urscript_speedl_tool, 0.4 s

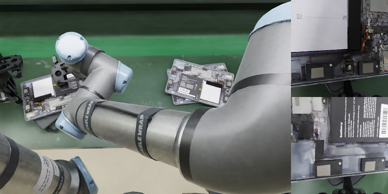R -200 694 385, -8 97 25, -32 -26 91, 0. L -464 693 296, 8 97 -24, 33 -25 -91, 0. Camera 747, 1 91 41, 100 -1 0

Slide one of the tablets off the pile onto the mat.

speedl(in_tool([0.000, 0.010, -0.037, 0.00, 0.00, 0.00]), a=5) # right
rq_move(255) # right
speedl(in_tool([-0.002, 0.010, -0.035, 0.00, 0.00, 0.00]), a=5) # left
rq_move(254) # left
